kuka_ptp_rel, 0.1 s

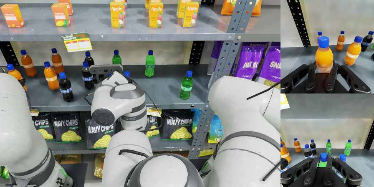R joints -36 -91 109 -144 8 184 96, 430 107 180, 98 2 -18, 2 -100 0, 26. L joints -63 -77 125 -145 39 202 62, 501 576 91, 92 -12 -38, -13 -99 0, 55. Camera -328 13 690, 76 -5 -64, -5 -100 2

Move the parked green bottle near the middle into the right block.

R: PTP_REL {A1 2.81, A2 0.52, A3 0.11, A4 -2.35, A5 0.01, A6 -0.38, A7 0.13}
R: GRIP(0.3)
L: PTP_REL {A1 -0.86, A2 0.13, A3 -0.06, A4 0.65, A5 -0.51, A6 0.54, A7 -0.38}
L: GRIP(15.6)
